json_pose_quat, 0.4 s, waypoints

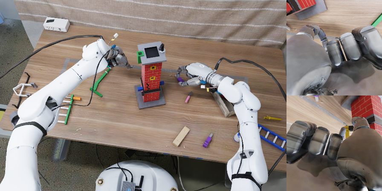R 653 -163 157, 2 49 -87, -94 -29 -19, 24, tips -48 -145 233, -46 -176 233, -20 -143 135, 1 -143 131, 21 -149 124. L 693 83 156, -32 -47 -82, 71 45 -54, 0, tips -57 161 212, -58 167 214, -32 149 122, -11 151 120, 9 156 112. Camera 32 -62 1116, 47 6 -88, 12 -99 0
{"right": {"position": [0.653, -0.163, 0.157], "rotation": [0.214, -0.790, 0.558, 0.137], "gripper": 0.024, "thumb": [-0.048, -0.145, 0.233], "index": [-0.046, -0.176, 0.233], "middle": [-0.020, -0.143, 0.135], "ring": [0.001, -0.143, 0.131], "little": [0.021, -0.149, 0.124]}, "left": {"position": [0.693, 0.083, 0.156], "rotation": [0.038, -0.431, -0.852, 0.297], "gripper": 0.000, "thumb": [-0.057, 0.161, 0.212], "index": [-0.058, 0.167, 0.214], "middle": [-0.032, 0.149, 0.122], "ring": [-0.011, 0.151, 0.120], "little": [0.009, 0.156, 0.112]}}

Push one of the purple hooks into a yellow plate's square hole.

{"right": {"position": [0.528, -0.235, 0.114], "rotation": [0.113, -0.880, 0.461, -0.022], "gripper": 0.031, "thumb": [-0.049, -0.143, 0.234], "index": [-0.046, -0.178, 0.233], "middle": [-0.020, -0.142, 0.135]}, "left": {"thumb": [-0.057, 0.161, 0.213]}}
